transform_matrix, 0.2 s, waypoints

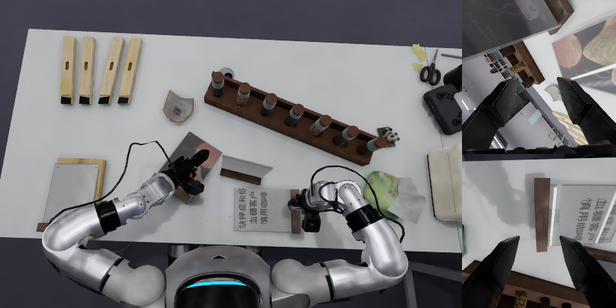R 159 -234 93, -14 -3 -99, 5 100 -3, 55. L 298 47 127, 57 -52 -64, -23 64 -73, 55. Camera 155 2 849, 20 -5 -98, -2 -100 5
right matrix: -0.989 0.052 -0.139 0.159 0.056 0.998 -0.027 -0.234 0.137 -0.035 -0.990 0.093; gripper: 0.055
left matrix: -0.788 -0.235 0.569 0.298 -0.567 0.637 -0.523 0.047 -0.239 -0.734 -0.635 0.127; gripper: 0.055

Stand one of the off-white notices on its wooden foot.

right matrix: -0.988 0.053 -0.145 0.159 0.059 0.998 -0.035 -0.235 0.143 -0.043 -0.989 0.086; gripper: 0.056
left matrix: -0.789 -0.234 0.569 0.298 -0.566 0.637 -0.523 0.046 -0.240 -0.734 -0.635 0.127; gripper: 0.056
